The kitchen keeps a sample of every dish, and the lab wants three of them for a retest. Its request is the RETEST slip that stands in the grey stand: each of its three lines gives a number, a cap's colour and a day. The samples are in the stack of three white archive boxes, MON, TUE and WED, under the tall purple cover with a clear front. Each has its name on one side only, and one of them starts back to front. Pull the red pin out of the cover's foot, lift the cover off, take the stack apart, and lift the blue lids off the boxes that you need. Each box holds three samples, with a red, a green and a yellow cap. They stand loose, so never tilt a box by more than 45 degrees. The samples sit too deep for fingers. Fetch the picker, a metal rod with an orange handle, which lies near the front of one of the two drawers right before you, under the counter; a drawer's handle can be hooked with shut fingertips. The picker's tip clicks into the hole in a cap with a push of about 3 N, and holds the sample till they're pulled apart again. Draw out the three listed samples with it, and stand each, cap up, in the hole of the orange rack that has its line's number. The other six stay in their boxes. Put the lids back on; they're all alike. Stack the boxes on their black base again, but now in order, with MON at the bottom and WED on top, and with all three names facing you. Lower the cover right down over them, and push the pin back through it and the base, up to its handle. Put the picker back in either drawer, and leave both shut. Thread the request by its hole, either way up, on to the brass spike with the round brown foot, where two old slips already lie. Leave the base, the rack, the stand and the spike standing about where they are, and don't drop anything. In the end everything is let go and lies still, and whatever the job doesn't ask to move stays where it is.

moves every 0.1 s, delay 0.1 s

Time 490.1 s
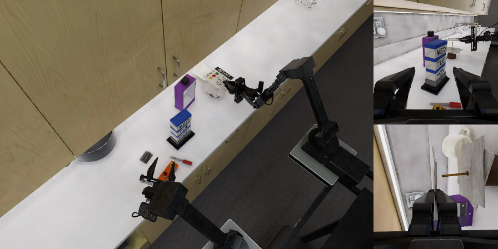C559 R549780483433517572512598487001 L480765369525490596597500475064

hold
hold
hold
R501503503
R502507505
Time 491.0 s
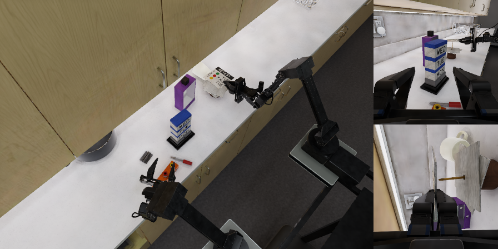C559 R550781485434517573512598488001 L480765368525490596597500475064

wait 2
R499504499
R498507499
R498511498
R498511499
R498517499
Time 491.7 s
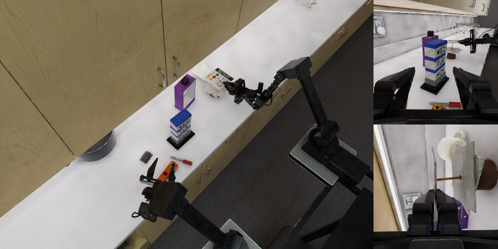C559 R550784485434517573512598487001 L480765368525490596597500475064

R498522498
R499523498
R498522498
R498513499
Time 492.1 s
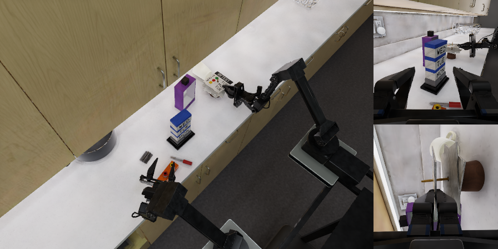C559 R550792485434517573512598487001 L480765368525490596597500475064

R498505498
R498501498
R499500498
R498500498
R498500498
R498500498
R499500498
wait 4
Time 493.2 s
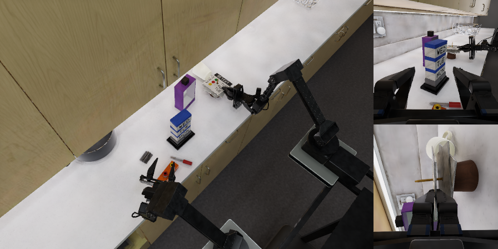C559 R549794485433517573512599488001 L480765368525490596597500475064

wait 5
R500501500499500500514
R500501500499500500512
R500500500500500500508
hold
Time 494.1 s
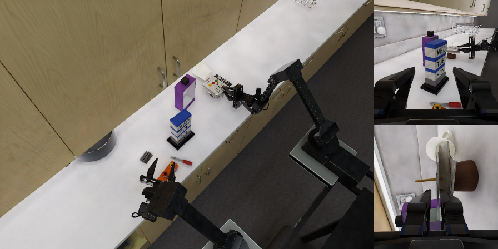C559 R549794485433517573512598487011 L480765368525490596597500475064

hold
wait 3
R505498493
R511497488
R517493482
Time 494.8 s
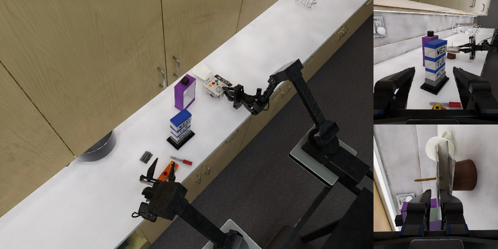C559 R551794483434518572512598487011 L480765368525490596597500475064

R519488480
R519482480
R519478481
R501467488508498493540
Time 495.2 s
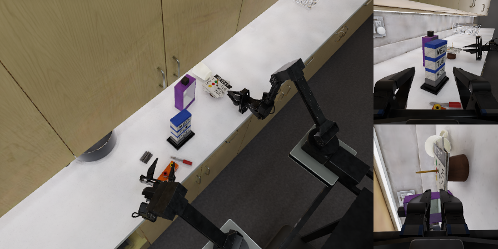C559 R558791475433518572512598486011 L480765368525490596597500475064

R484458495515496486540
R461460496525492475526
R448467495532490468507
R439471495536490466500
